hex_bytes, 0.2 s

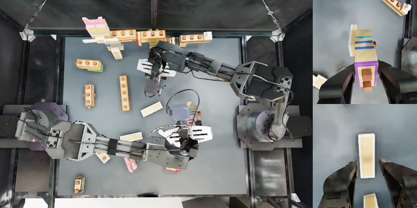R 15 799 207, -3 98 -17, -98 0 19, 33. L 146 700 7, 31 83 47, 91 -41 12, 31. Camera 850, 2 99 11, 100 -2 0

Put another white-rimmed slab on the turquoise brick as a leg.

8048038018008008005CD800800800800800800FFF
